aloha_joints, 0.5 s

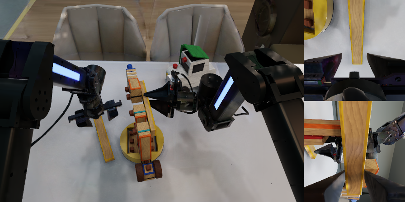R joints 8 154 75 78 -71 86, 450 -10 180, 18 98 0, 0 0 100, 31. L joints -14 148 96 -27 -2 -25, 475 155 52, 18 -1 -98, -22 97 -4, 57. Camera 5 27 702, 64 -7 -76, -11 -99 0
[-0.251, 2.576, 1.681, -0.478, -0.043, -0.437, 0.67, 0.147, 2.687, 1.317, 1.368, -1.238, 1.506, 0.37]

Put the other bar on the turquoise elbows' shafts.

[-0.257, 2.619, 1.723, -0.493, -0.083, -0.455, 0.68, 0.147, 2.687, 1.317, 1.368, -1.238, 1.506, 0.00]
